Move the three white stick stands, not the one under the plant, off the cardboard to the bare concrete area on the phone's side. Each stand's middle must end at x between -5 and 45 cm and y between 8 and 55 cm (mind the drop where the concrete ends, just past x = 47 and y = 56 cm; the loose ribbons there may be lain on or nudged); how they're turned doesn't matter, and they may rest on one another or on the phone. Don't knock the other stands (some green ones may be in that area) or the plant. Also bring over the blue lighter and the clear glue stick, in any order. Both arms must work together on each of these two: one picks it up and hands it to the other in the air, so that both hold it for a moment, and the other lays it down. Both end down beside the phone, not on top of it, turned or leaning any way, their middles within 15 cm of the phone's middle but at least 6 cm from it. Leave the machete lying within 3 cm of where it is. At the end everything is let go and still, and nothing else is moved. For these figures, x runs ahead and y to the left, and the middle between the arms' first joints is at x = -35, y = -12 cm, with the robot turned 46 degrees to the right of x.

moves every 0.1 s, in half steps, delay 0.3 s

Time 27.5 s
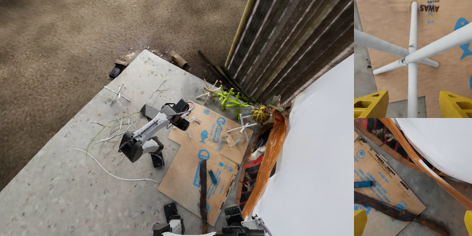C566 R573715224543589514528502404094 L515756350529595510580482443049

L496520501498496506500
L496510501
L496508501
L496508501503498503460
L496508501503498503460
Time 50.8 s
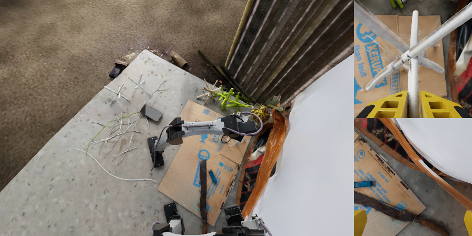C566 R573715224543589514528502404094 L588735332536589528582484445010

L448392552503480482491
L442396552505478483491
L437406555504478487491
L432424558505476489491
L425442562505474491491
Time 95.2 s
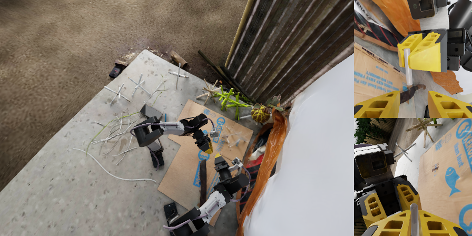C566 R563743302482525595546588486005 L554743303555513417463415463026

L512512495497494510500
L512510493498494508500
L515508492500496506500
L515510492500496506500
L513508497500494506500
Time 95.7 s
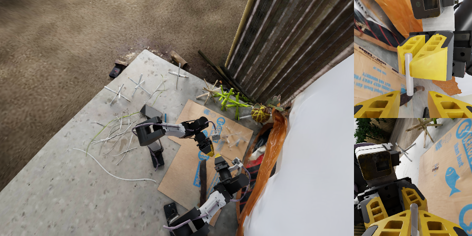C566 R563743302482525595546588486005 L557744300554513417465414464026

L512504501501494504500
L509504505
L507502504
L507502504
L507502504
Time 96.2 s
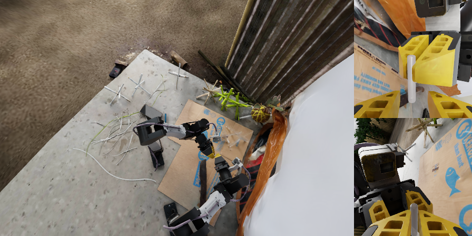C566 R563742302482524595546588486005 L558745298554514417467413464026

L505502504
L503500503
L504500501
hold
hold
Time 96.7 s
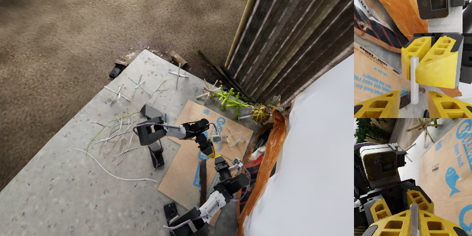C566 R563742302482524595546588486005 L558745298556515418468413463026

hold
hold
L502496501501500498474
L502496501501500498474
L502498501501500498493
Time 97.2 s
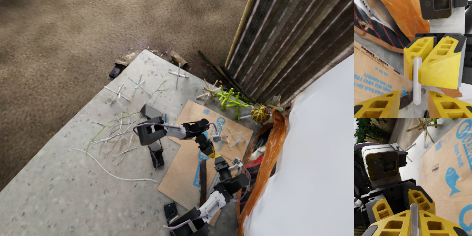C566 R563742302482524595546588486005 L558746298556515418469412463026

hold
L501500502500500500495
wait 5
R498498499502498501521
R498498499502498501521
R496500501499498502515
L500494500
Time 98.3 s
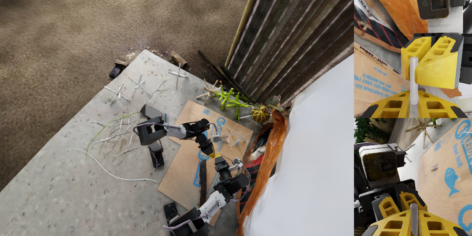C566 R564743302483525595546588486007 L558745298555515418468413463005

L500494500
R502504499 L501494498
R507498475 L499494498
R511492453 L498496499
R516482434503508497500 L484492527501488496495
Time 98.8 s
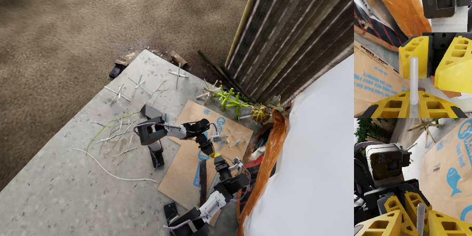C566 R563742302481524595546588487025 L558746298555515418469412463005

R520472427505512491500 L467488551503476497495
R507482444504510493500 L464492548502476499495
R501498444501512498500 L458508553505470504495
R501512438499516504500 L456524561509464507495
R497522449496514507500 L466524549507472504495
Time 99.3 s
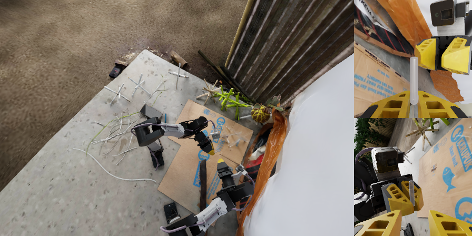C566 R566737292487524596545588484025 L557743303561514422470413461005

R493526471496506507500 L470524550514470502495
R489532489496500507500 L466534557514466508495
R490534491498500508500 L458538569518456509495
R492532492498500508500 L459536574523456506495
R492534492497502510500 L456540575522456510495
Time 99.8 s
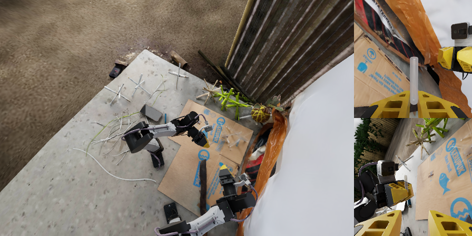C566 R568733284495523597547586482025 L551744314574520436482414452005

R493526494498500508500 L454544577523456513495
R497518497 L452544576525456515495
R501508498 L452546576524458517495
R500508500 L465540553517472513495
R500508500 L465542553517474515495
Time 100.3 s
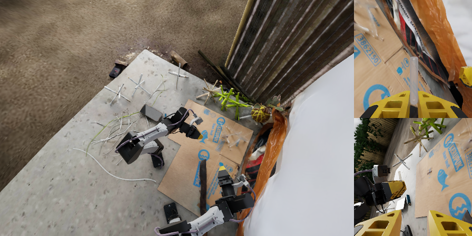C566 R567736283495524597545587481025 L543747329588531464504420440005

R500508500 L459542559516472519495
R502506501 L465536551514476516495
R502504501 L466530557518476517495
L462528564517474519495
L465522561516476517495
